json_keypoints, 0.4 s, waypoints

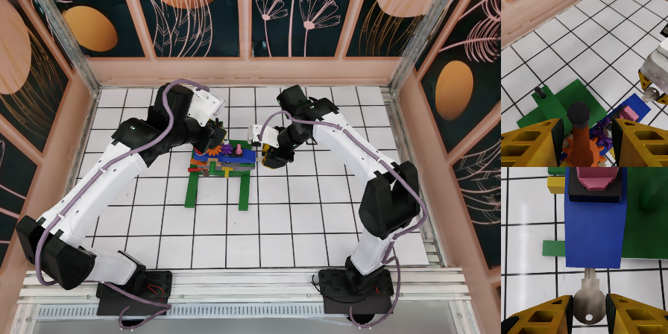R 308 -58 182, 0 53 -85, 100 -2 -1, 24. L 325 74 301, 56 -51 -65, -67 -74 1, 33. Camera -167 -5 967, 49 -1 -87, -1 -100 1
{"right": {"points": [307.3, -121.6, 284.0, 285.6, -57.2, 182.7, 329.5, -58.2, 182.2]}, "left": {"points": [257.1, 135.5, 378.4, 306.8, 53.9, 301.0, 342.4, 93.6, 300.4]}}

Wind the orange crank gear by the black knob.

{"right": {"points": [307.4, -115.6, 282.1, 298.5, -52.5, 180.0, 318.5, -53.1, 179.8]}, "left": {"points": [270.4, 125.9, 361.4, 321.7, 45.7, 283.6, 356.8, 86.9, 283.1]}}
